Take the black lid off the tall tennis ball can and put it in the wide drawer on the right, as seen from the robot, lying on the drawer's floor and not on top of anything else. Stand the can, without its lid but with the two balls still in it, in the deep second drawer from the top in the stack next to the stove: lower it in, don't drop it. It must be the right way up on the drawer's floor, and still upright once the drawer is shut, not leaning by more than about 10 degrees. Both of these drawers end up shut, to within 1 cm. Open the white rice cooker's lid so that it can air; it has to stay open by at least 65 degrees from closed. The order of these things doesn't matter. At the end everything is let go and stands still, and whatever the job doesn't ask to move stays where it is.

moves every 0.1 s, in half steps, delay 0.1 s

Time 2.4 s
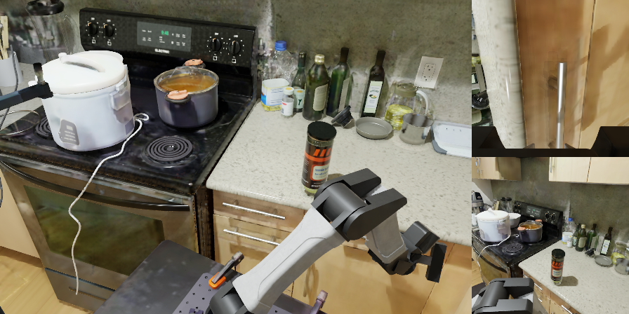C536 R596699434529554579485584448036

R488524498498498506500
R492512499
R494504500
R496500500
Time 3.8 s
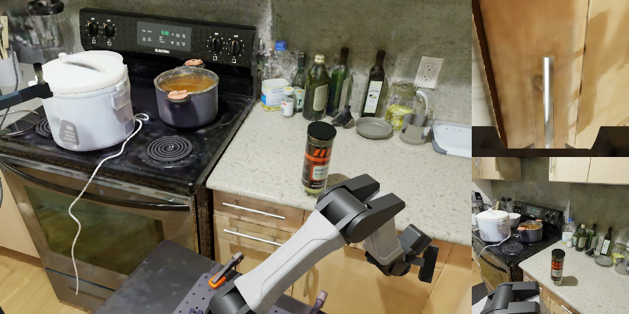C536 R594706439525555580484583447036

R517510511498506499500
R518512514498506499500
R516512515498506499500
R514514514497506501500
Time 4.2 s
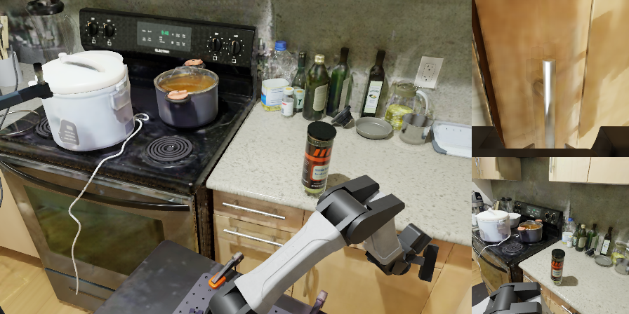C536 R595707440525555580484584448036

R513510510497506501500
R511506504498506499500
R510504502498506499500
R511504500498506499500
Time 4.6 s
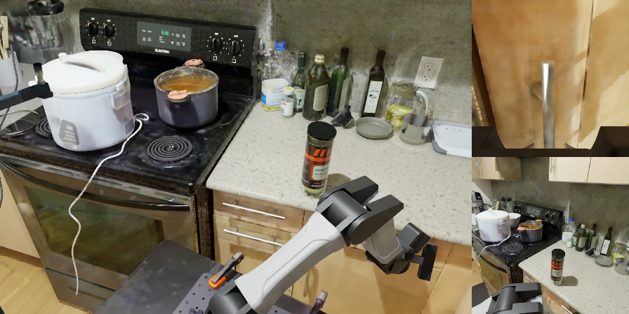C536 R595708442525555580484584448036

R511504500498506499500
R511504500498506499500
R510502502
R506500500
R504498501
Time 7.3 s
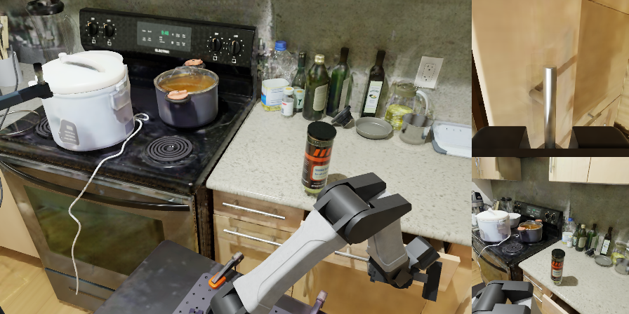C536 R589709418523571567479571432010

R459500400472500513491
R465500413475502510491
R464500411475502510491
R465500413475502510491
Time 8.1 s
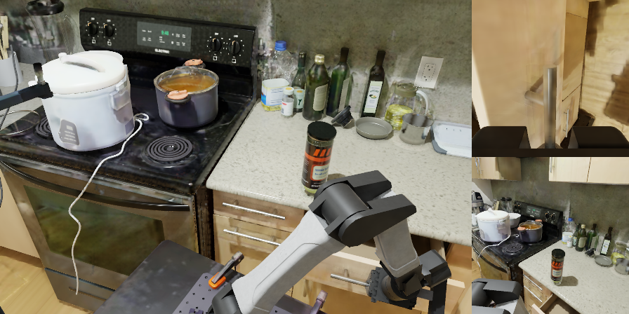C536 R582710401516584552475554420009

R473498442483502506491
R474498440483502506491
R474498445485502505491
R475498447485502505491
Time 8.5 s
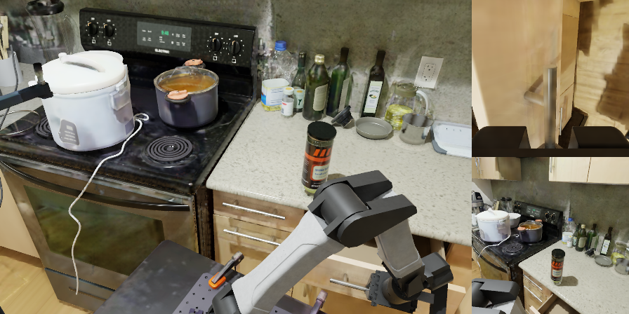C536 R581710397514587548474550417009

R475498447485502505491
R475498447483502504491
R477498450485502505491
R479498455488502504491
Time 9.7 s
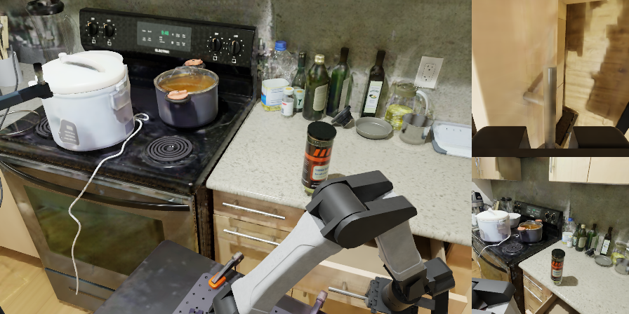C536 R579710390513590541473543414009

R490498492
R496498500
R496498505
R498498506
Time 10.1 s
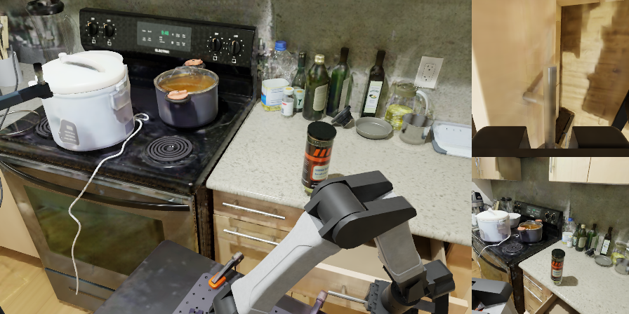C536 R578710388514591539473541413009

R496498505502500501523
R496498505502500501523
R498498506502500501520
R520492510505500493500
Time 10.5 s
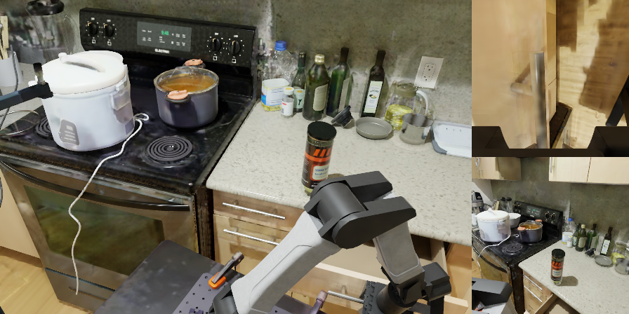C536 R574711387509592538471539413033

R525490512505500491500
R523490511503500493500
R520490510504500495500
R518492509504498495500
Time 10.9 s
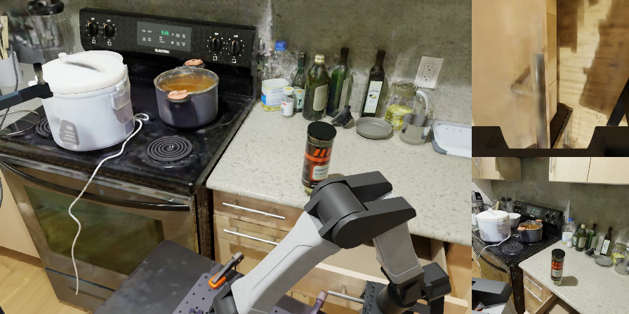C536 R575711387511592538471540413032

R506468496504496495500
R495444481506494496500
R487416478505490491500
R481402482508486486500
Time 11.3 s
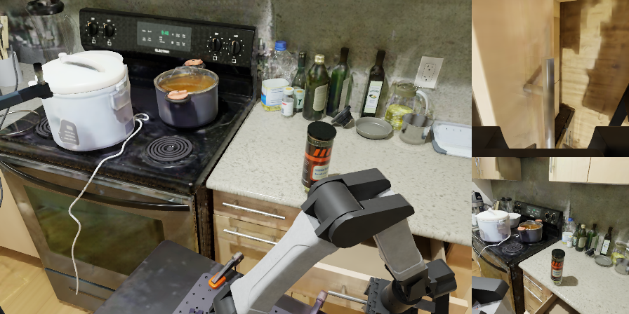C536 R577705386512591540471542414032

R460390514506470472500
R443386542504456461500
R434378564503446454500
R430374580503440449500
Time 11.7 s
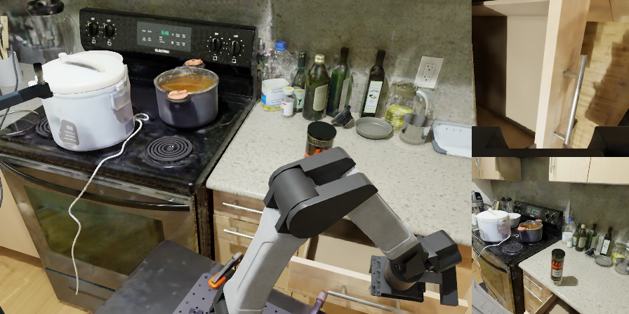C536 R576684389525585546491549413032

R431382578503442449500
R431394572500444451500
R434410575497448452500
R440422577495450451500
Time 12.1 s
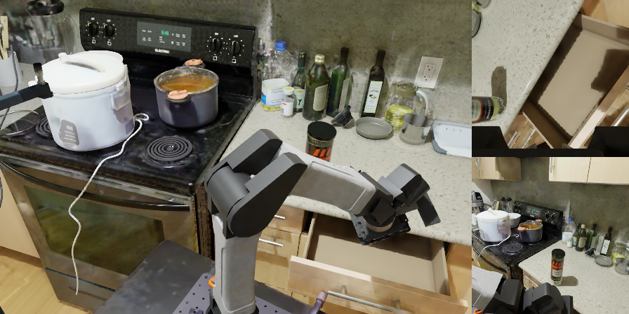C536 R568659405535573559533550420032

R450430584499460448500
R464428591505470444500
R469432595509478443500
R467446595510482446500
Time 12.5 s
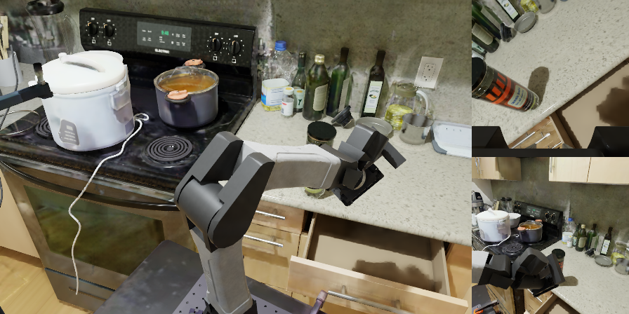C536 R558641425539554574568538437032

R467462595508484447500
R466478592504486450500
R468488593503488449500
R474500595500488451500
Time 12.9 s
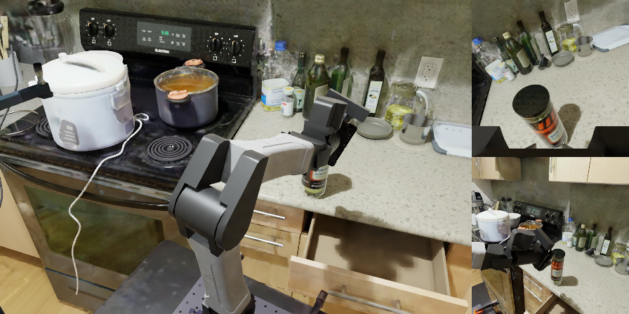C536 R551625446542528586585522452032

R489530560491496469500
R505542526485502483500
R516530504488506491500
R514522501491506495500
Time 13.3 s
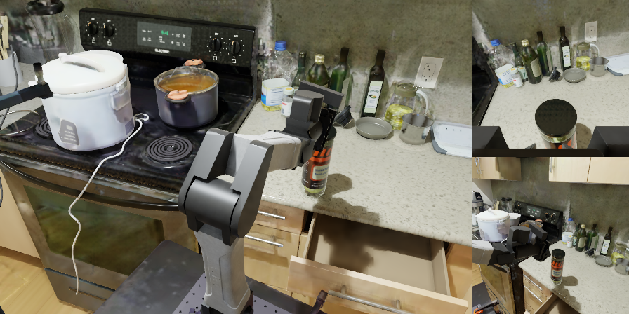C536 R548626453542523588589511455032

R512522502491504495500
R510524502493502497500
R510520502493502497500
R506514502
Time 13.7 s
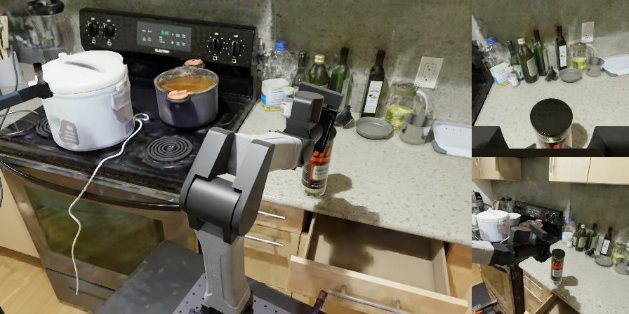C536 R549628453543524587588509454032

R501506503
hold
hold
hold
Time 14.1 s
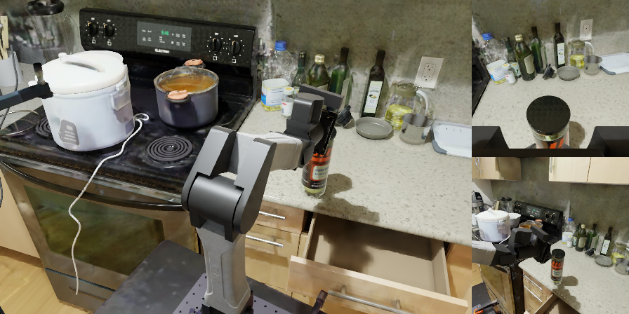C536 R550629453544525586588507453032

hold
hold
hold
hold
R498500499501500503540
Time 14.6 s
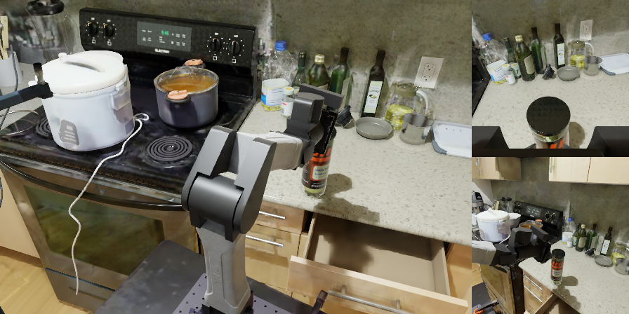C536 R550629453544525586588507453032

R498500499501500503540
R498500499499500502528
R500500500500500500507
hold
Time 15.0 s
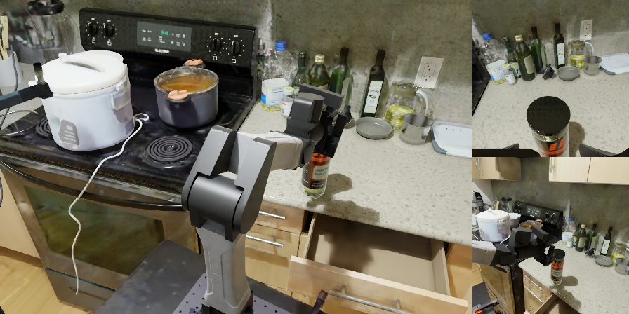C536 R550629453544525586588507453075

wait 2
R504504512504500500500
R508510523508500497500
R513518528508500497500
R511528528505500498500
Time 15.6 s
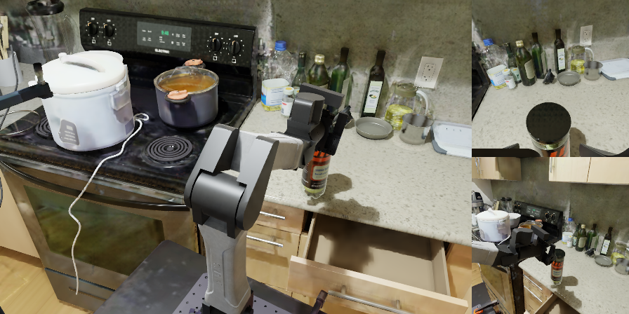C536 R552628456544521587588507453075

R509528527504500500500
R506524524503500499500
R502518516
R502510516
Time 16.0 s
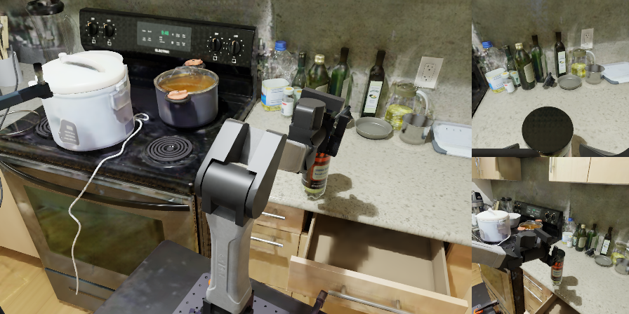C536 R554633460545518588588507454075

R504502517
R506500517
R504502517
R506504517
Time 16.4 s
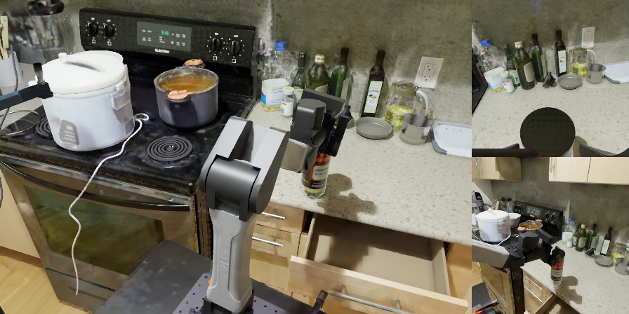C536 R555633462545518588588507454075

R506504517
R504500512
R500500506
R499500504
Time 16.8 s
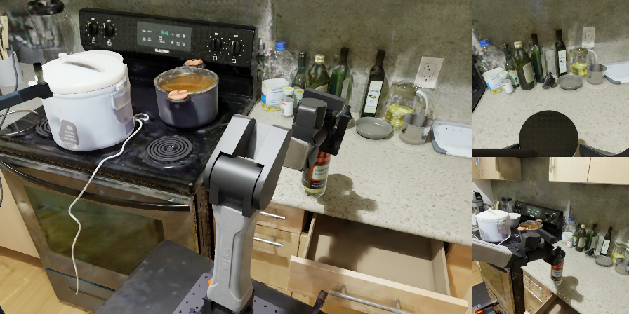C536 R556634464545518588588507454075

R499500504
R499500504
R499500504
hold
hold
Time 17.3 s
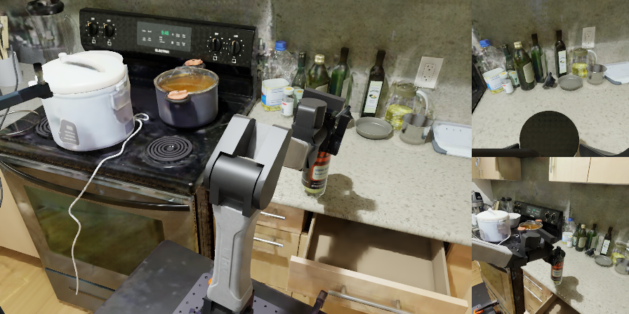C536 R556634464545518588588507454075

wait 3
R500498500502500501495
R500500500502500501495
R500500500500500500493
R498504499500500500495
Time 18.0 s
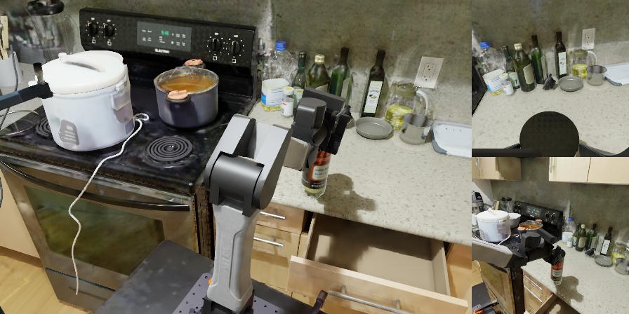C536 R556633465545517588588508453072

R498504499500500500495
R498504499500500500507
R499506497
R500496496
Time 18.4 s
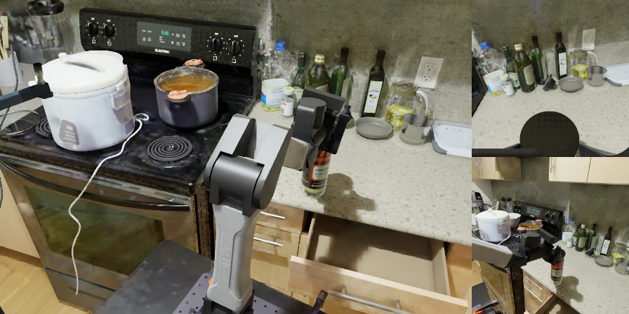C536 R556633465545516588588508454072

R500488496
R498474493
R499456491
R494436487
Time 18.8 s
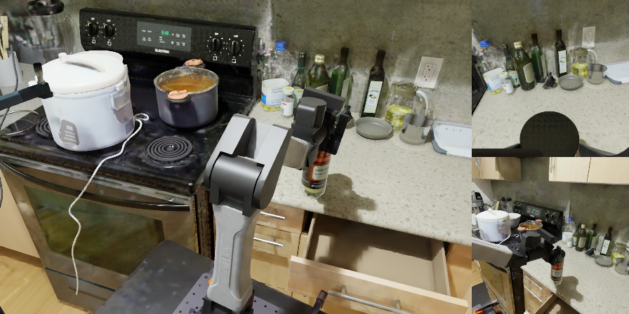C536 R556634465545519588588508453072

R492418482
R493418484508500495500
R495424490511500494500
R497442492508500495500
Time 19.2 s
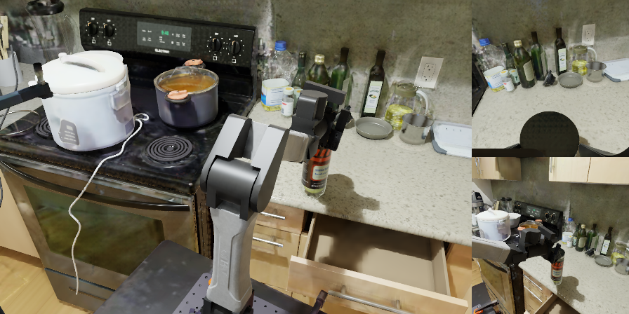C536 R555629464545520587588508453072

R497456490506500496500
R497458492508500497500
R497456492508500495500
R498460493508500497500
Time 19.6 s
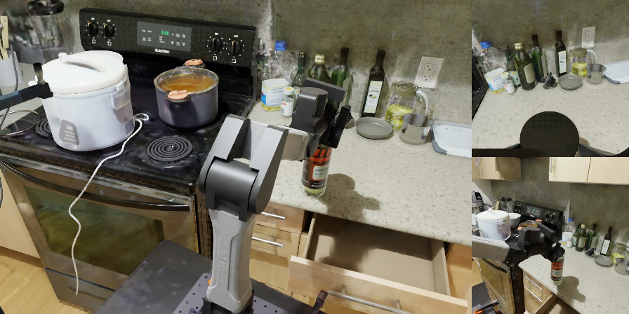C536 R555628463545520587588508453072

R500470496505500498500
R501488498
hold
R501508498
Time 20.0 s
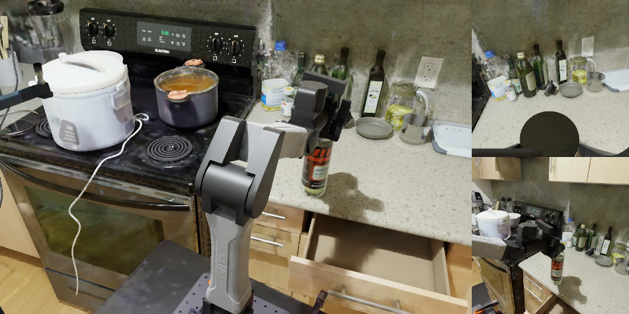C536 R555622463545516588588508454072

R501508498
R501508498
R500506500
R500506500
R500506500
R500506500
R500506500
R500506500
R500506500
R500506500
R500506500
R500506500
R500506500
R500506500
R481504465495500502500
R463500430490500505500
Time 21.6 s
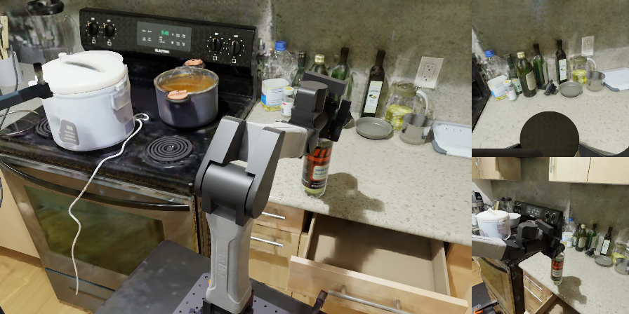C536 R554623462545518588588508453072

R468506406485498505500
R483500405488496504500
R523534414480492503500
R550574421468486505500
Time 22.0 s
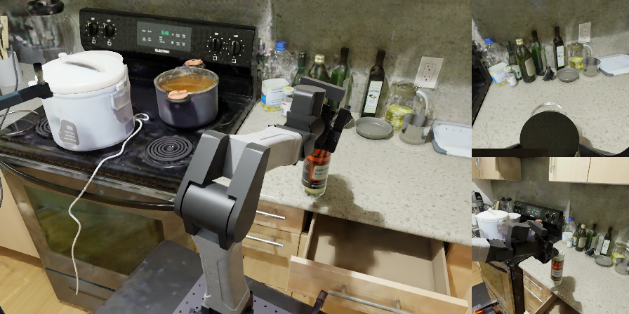C536 R551625446544528585587508452072

R571604429461480506500
R576618437459474506500
R579622447459472506500
R583604453463470501500
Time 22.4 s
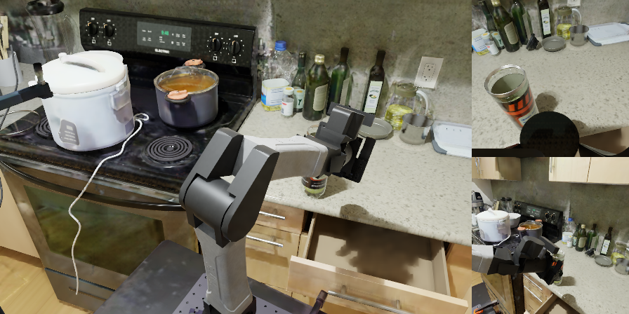C536 R563642433539549578588506453072

R580588467469468497500
R575586473472470495500
R560596485479474494500
R552604488487480495500
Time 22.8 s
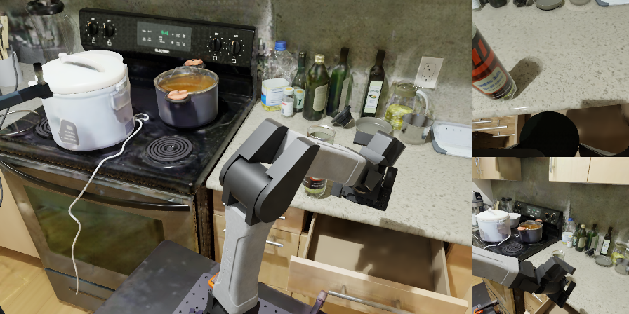C536 R574661424528566570592502461072

R541608494491486495500
R533612498493490497500
R520622497491492501500
R511636494489494506500
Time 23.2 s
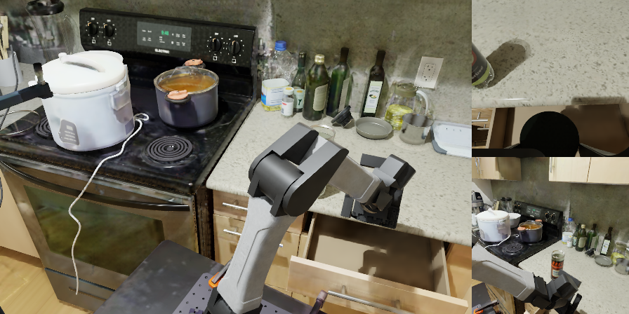C536 R582676424527568569594498466072

R505632493488496508500
R502624494489496506500
R504604501492496503500
R507592509493498502500
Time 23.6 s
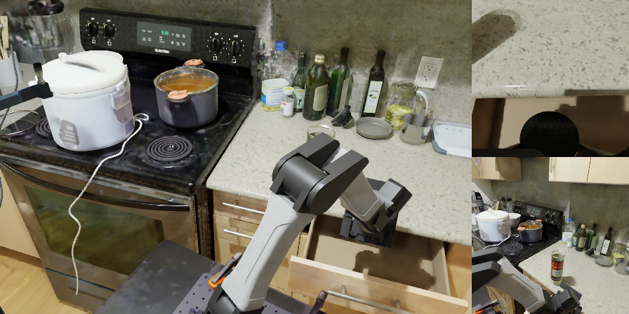C536 R583695425524571566594500467072

R509582514494498500500
R516576519
R514562520
R511554517
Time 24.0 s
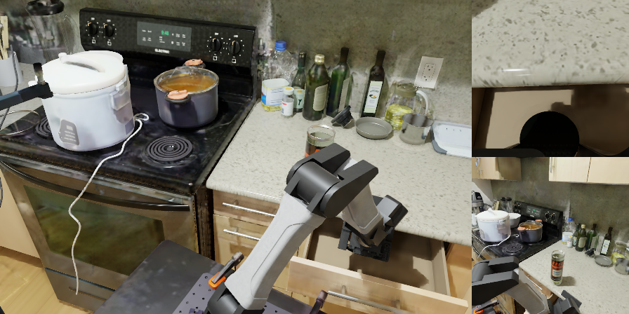C536 R584707425523573565594500467072

R506548511
R507546509
R504548506
R504548506
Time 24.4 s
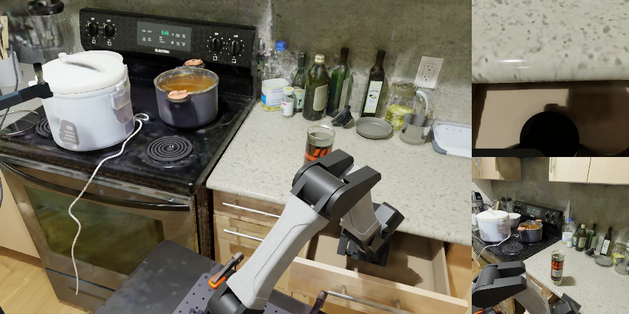C536 R585714427523573565594500467072

R502538505
R500530504
R499524502
R499522502
